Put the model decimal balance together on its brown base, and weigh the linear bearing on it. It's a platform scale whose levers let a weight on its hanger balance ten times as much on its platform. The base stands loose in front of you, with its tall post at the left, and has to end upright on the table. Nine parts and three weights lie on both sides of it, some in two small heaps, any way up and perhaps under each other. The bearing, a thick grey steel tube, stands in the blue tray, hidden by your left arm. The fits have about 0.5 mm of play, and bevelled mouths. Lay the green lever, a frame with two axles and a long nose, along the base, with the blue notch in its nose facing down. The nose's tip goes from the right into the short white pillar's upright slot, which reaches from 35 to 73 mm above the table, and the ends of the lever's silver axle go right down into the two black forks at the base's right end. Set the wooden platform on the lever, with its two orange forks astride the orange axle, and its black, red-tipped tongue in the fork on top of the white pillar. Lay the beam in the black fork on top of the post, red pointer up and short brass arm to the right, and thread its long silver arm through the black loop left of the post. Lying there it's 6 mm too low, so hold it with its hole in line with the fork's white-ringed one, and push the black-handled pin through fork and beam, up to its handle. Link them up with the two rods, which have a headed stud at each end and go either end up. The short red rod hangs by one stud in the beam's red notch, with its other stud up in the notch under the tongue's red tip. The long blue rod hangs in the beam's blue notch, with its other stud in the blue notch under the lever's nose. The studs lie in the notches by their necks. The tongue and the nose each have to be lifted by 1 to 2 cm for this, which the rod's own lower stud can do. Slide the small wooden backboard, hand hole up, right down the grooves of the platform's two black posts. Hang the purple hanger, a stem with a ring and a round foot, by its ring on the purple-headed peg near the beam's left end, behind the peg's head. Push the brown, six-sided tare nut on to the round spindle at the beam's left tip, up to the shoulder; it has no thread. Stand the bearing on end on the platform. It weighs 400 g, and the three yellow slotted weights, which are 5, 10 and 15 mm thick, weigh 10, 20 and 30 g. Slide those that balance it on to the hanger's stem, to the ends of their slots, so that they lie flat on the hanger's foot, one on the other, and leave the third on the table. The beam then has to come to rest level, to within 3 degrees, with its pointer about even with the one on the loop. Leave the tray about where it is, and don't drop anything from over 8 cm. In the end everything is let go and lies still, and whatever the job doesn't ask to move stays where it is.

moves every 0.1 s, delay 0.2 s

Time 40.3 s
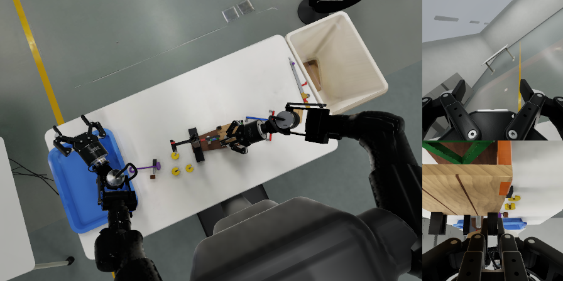C584 R510708270423561479473500596013e601624270 L377674288439488579443438446089e441648198

hold
hold
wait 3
R502501500
R502502500
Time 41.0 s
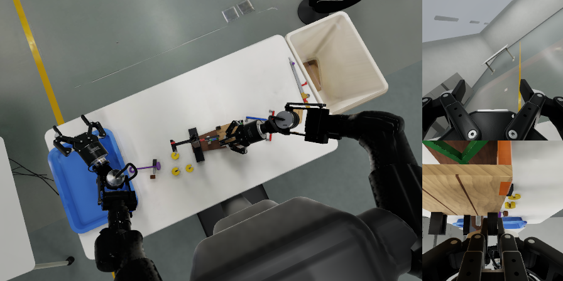C584 R510707270423561479473500596013e601624270 L377674288439488579443438446089e441648198

R503504500
R503506500
R503508500
R502510499
R500510498
R500511498
R500511499
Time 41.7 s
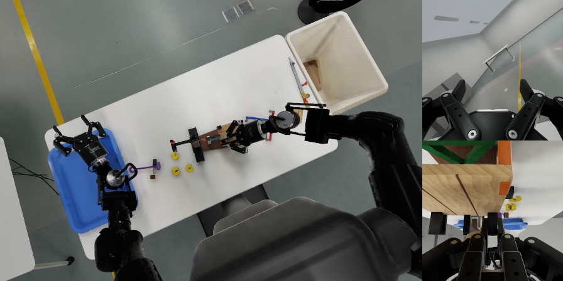C584 R511709270423561479474500596013e601625270 L377674288439488579443438446089e441648198

R500511499
R500511499
R499510499
R499509500e491502501
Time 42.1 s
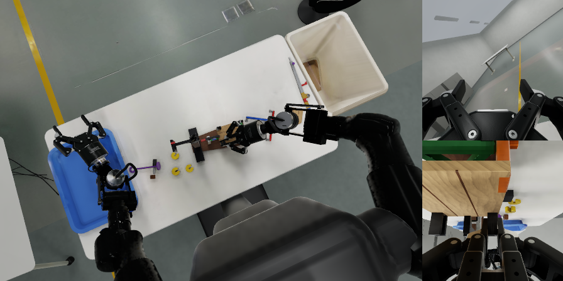C584 R511711270423561479474500596013e599626269 L377674288439488579443438446089e441648198

R499507500e492500502
R499505500
R500503500
R500503500
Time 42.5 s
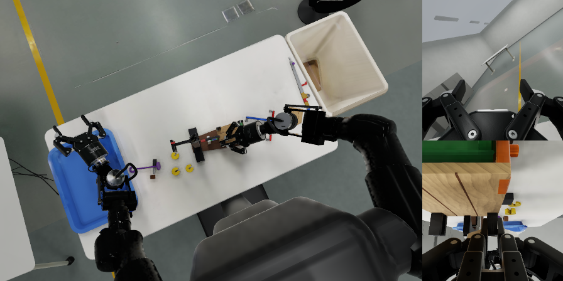C584 R511712270423560479474500596013e598627269 L377674288439488579443438446089e441648198

R500502500
R500502500
hold
hold
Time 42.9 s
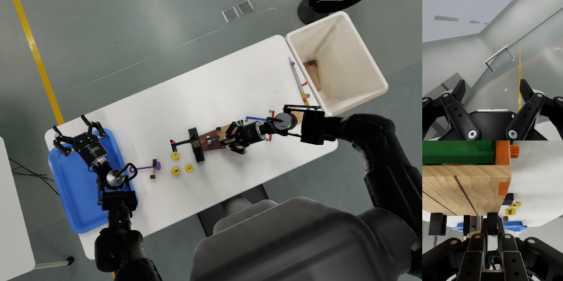C584 R510713270423560479473500596013e597627269 L377674288439488579443438446089e441648198

hold
hold
R501501501
R501501501
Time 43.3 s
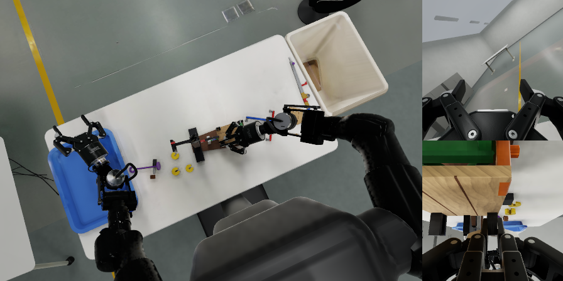C584 R510713270423560479473500596013e597627269 L377674288439488579443438446089e441648198

R501501501
R501501500501500500514
R501501500501500500511
R501501500501500500509
hold
R500499498
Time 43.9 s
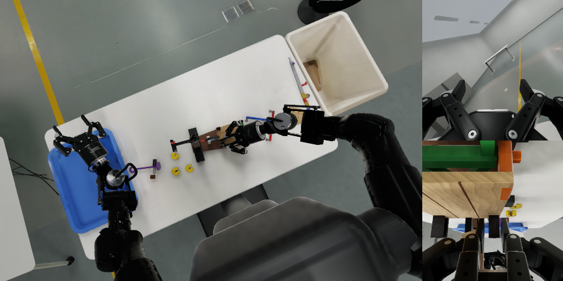C584 R511713270424561479474499596023e597627269 L377674288439488579443438446089e441648198

R500499499
R504492501
R507485502
R514473504
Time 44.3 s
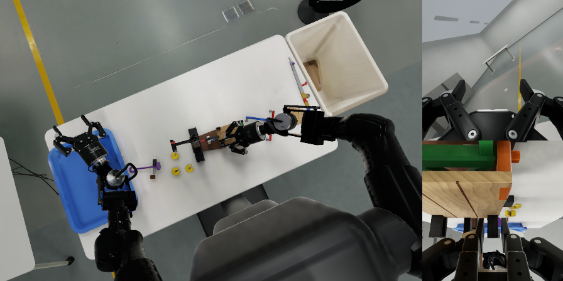C584 R511713270423561479473499596023e598626269 L377674288439488579443438446089e441648198

R520463506
R516467507
R512475506
R508484504
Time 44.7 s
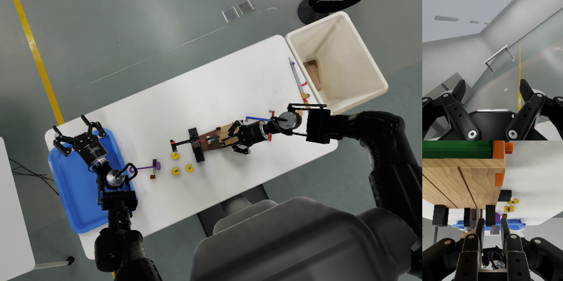C584 R514707270423560479473499596023e602622271 L377674288439488579443438446089e441648198

R504490504
R503493503
R501496503
R500497503
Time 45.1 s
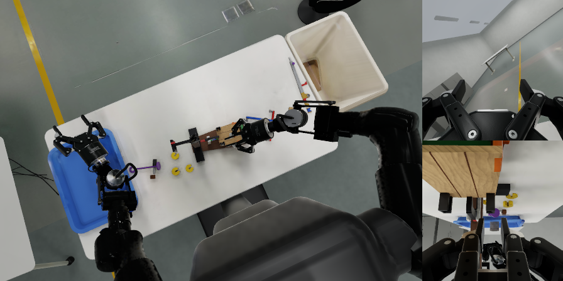C584 R516704271423560479473499596023e605620271 L377674288439488579443438446089e441648198

R500499502
hold
hold
R500502499
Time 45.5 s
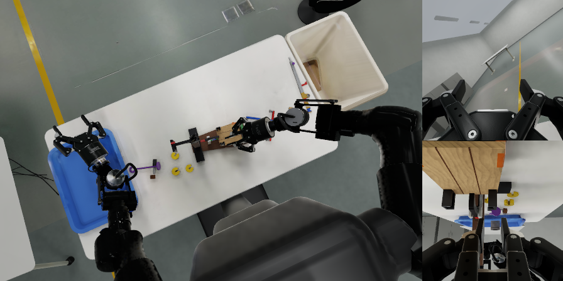C584 R516703271423560479473499596023e606619272 L377674288439488579443438446089e441648198

R500503499
R500502499
R500502499
R499501498
hold
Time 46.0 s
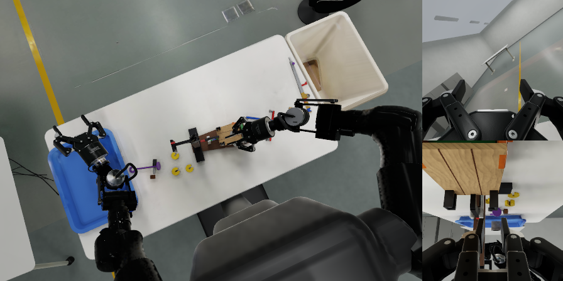C584 R516703272423561480474499596023e605619272 L377674288439488579443438446089e441648198

hold
hold
hold
hold
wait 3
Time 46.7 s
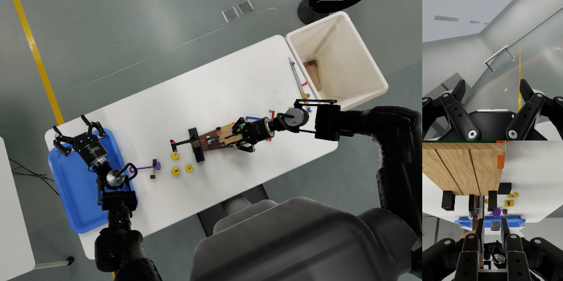C584 R516704271423561479473499596023e605619272 L377674288439488579443438446089e440648197

L508506494493504501460
L516513488487508502460
L523519482480511503460
L529523477476514504467
L533526474473515504478
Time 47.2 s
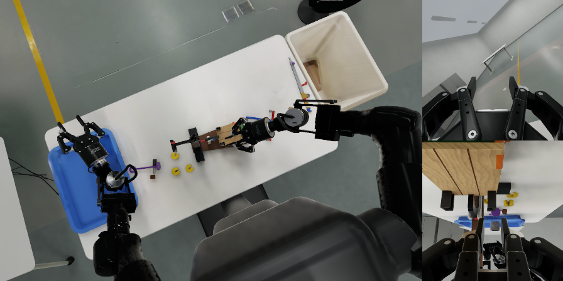C584 R516703271423561479473499596023e605619272 L379675287442492581441435452046e438648192

L536528472472516504490e481488437
L537529471471517504500e482484442
L538530470470517504500
L536529469470517504500
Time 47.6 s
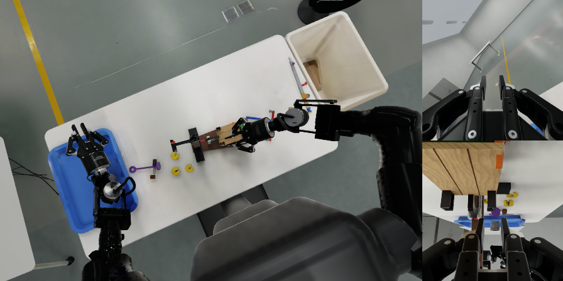C584 R516703271423561479473499596023e605619272 L387682281453510588438425476025e433646177

L536529469470517505500
L537530468470517505500
L538531468469518505500
L537531467469518504500
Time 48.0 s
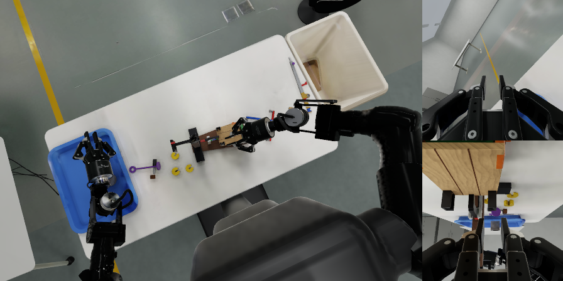C584 R516703271423561479473499596023e605619272 L395688276464529589439421501025e429641167

L537531467469517504500
L536531466469517504500
L536531465469517504500
L535531465469517505500
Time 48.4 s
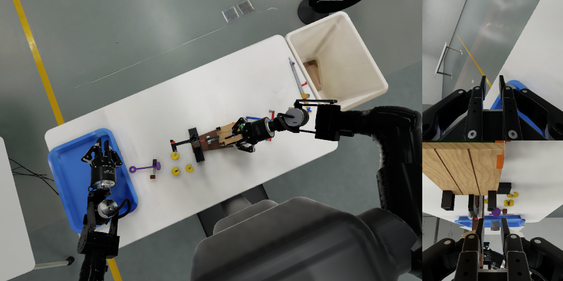C584 R516703271423561479473499596023e605619272 L402693271474546585443422525025e425635163

L535531465470517505500
L534530466470517505500
L534529466470517505500
L534529466470517505500
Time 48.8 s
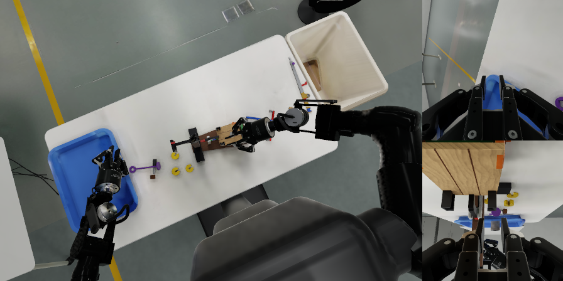C584 R516703271423561479473499596023e605619272 L411700264483564575450429549025e422629162

L533528466470517505500
L533528466470517505500
L532528465470517505500
L530526467471516505500
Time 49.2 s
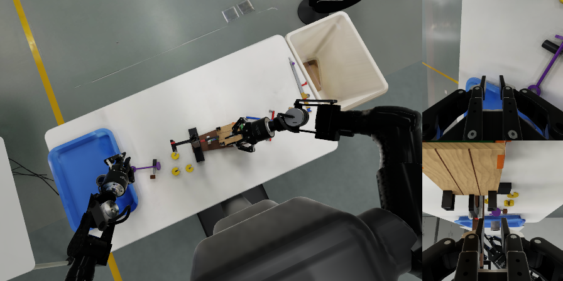C584 R516703271423561479473499596023e605619272 L419707257490579560460441570025e420626165

L527524469473515505500
L524521473477513504500
L519515480482510503500
L516513484485508502500e496493523
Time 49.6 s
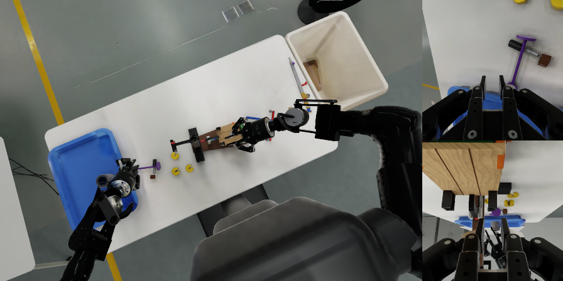C584 R516703271423561479473499596023e605619272 L426714250494591541472459587025e418624170

L514511486488507502500e496492523
L513510488489506502500
L511508489490505502500
L509507491491504502500
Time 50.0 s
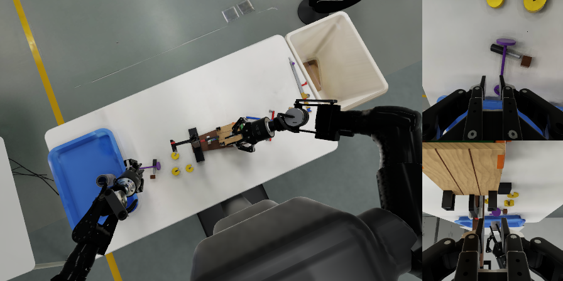C584 R516703271423561479473499596023e605619272 L429716247495594533477467592025e418623174

L508506492492504501500
L508506493493504501500e497492518
L507506493494504501500e497491518
L505505494495503501500
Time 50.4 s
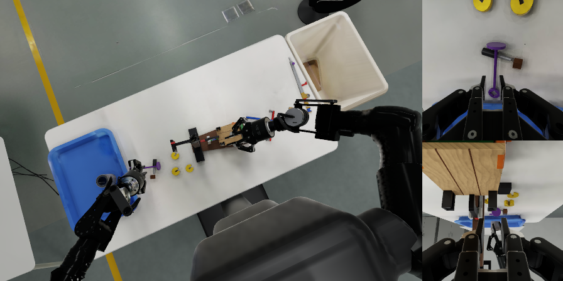C584 R516703271423561479473499596023e605619272 L432718245495596527481473594025e417622177

L503504496497502501500
L502502498
L501502499
hold
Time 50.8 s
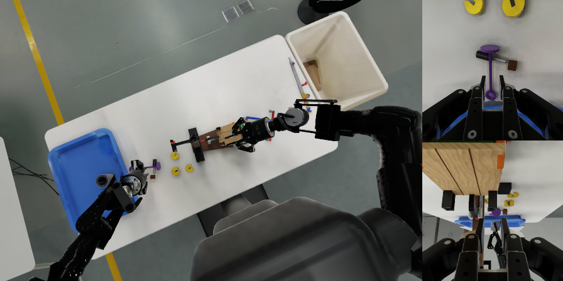C584 R516703271423561479473499596023e605619272 L433719243495597523483476596025e416621180

hold
hold
hold
hold
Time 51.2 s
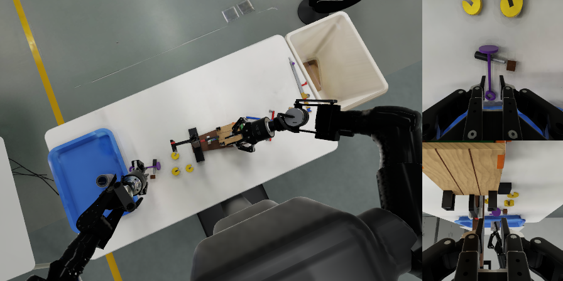C584 R516703271423561479473499596023e605619272 L433719243495597523484477596025e416620181

hold
L492507504
L485513508
L482516509
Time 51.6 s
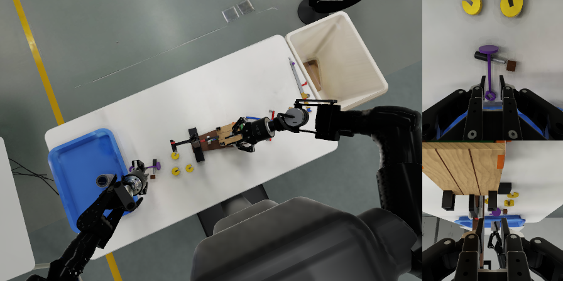C584 R516703271423561479473499596023e605619272 L433719243495597523484477596025e417621182

L485519509e504506515
L489521508e504506517
L493521507
L496517506
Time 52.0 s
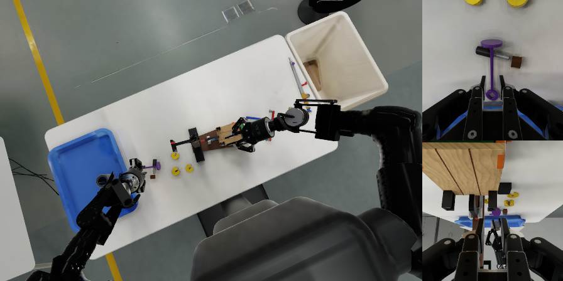C584 R516703271423561479473499596023e605619272 L429724245495597523483477596025e417622184

L497515505
L499513504
L499511503
L500510503
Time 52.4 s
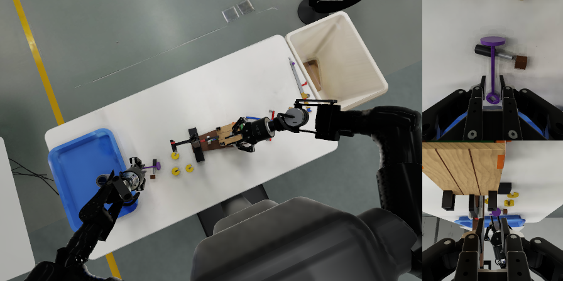C584 R516703271423561479473499596023e605619272 L428727246495597523483477596025e418623186

L500509502e503501510
L501509501e502500510
L501508501
L501507501
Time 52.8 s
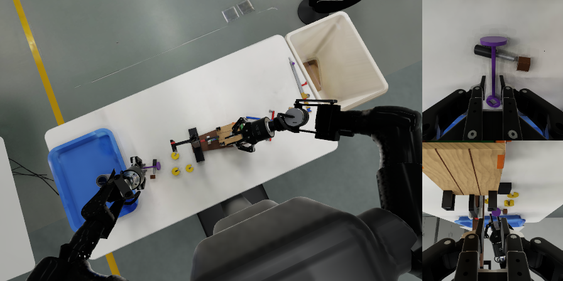C584 R516703271423561479473499596023e605619272 L428730247495597523484477596025e419624188

L500506501
L500504501
L501504500
L500500500
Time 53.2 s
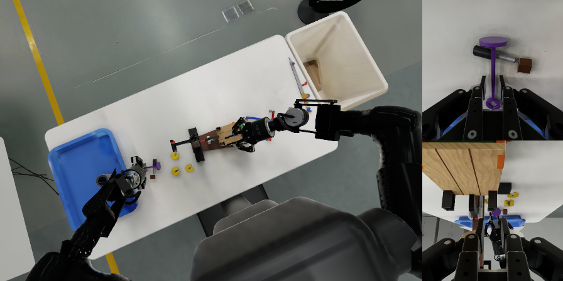C584 R516703271423561479473499596023e605619272 L428730248495597523483476596025e419624190

hold
L500499500
L500494499
L500494499
L500494499
L499495499
L499497499
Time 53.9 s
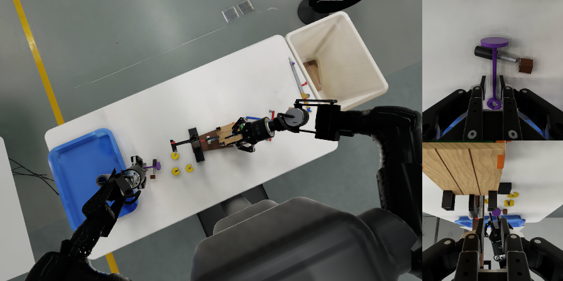C584 R516703271423561479473499596023e605619272 L428729248495597523484477596025e419624190

L500498499
hold
L500501500
L500502500
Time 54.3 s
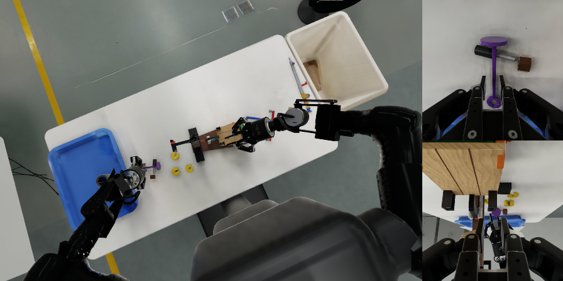C584 R516703271423561479473499596023e605619272 L428729247495597523484477596025e419623189

L500504500
L500505500
L501506500
L502507500
L503507499
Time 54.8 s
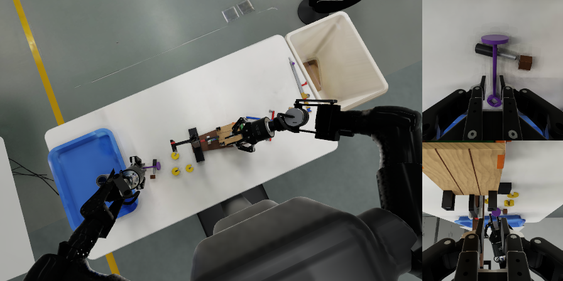C584 R516703271423561479473499596023e605619272 L427729247495597523483477596025e419623189

L502507499
L502505499
L502504499e501500505
L502503499e501499505
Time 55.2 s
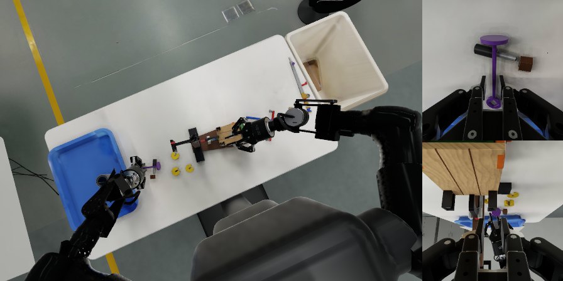C584 R516703271423561479473499596023e605619272 L427730247495597523483476596025e419624190

L503503499
L503503499
L503502499
L503502499
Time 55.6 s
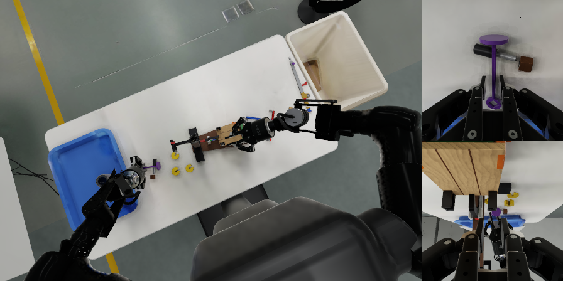C584 R516703271423561479473499596023e605619272 L427730247495597523483476596025e419624190

L503502499
L503502499
L503502499
L503502499
